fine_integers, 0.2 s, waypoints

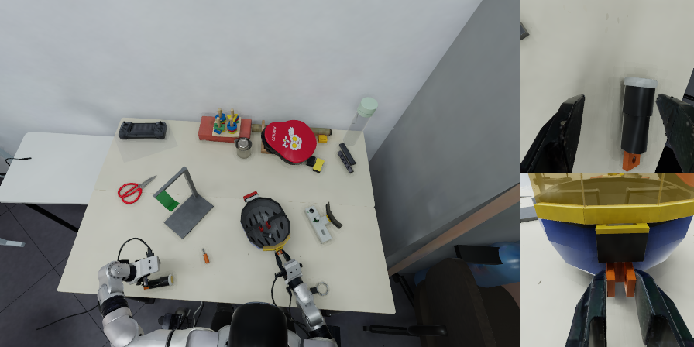R 292 -53 58, 85 51 -14, 51 -86 0, 19. L 190 356 76, 19 -51 -84, -94 -35 0, 56. Camera 46 19 1061, 49 2 -87, 7 -100 2
29226,-5253,5789,-20616,-5641,-17941,1890,19034,35551,7589,22459,-15601,6721,5604

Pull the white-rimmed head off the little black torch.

29226,-5254,5788,-20620,-5636,-17937,860,17287,37471,6843,22884,-16055,5738,5586
